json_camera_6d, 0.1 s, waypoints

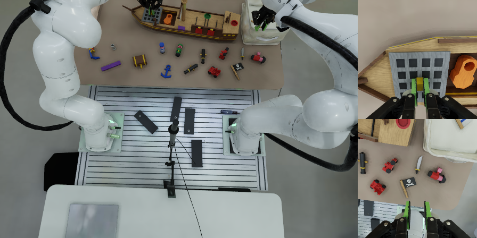R 363 -413 886, -1 25 97, 99 -14 5, 26. L -152 -602 1111, -1 25 97, 98 18 -4, 13. Camera 1003, 1 -25 -97
{"right": {"position": [0.363, -0.413, 0.886], "rotation": [-0.147, -0.959, 0.241, 0.989, -0.140, 0.049], "gripper": 0.026}, "left": {"position": [-0.152, -0.602, 1.111], "rotation": [0.185, -0.951, 0.249, 0.983, 0.181, -0.040], "gripper": 0.013}}

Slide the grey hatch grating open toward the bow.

{"right": {"position": [0.363, -0.413, 0.886], "rotation": [-0.147, -0.959, 0.241, 0.989, -0.140, 0.049], "gripper": 0.025}, "left": {"position": [-0.155, -0.603, 1.111], "rotation": [0.184, -0.953, 0.240, 0.983, 0.181, -0.037], "gripper": 0.000}}
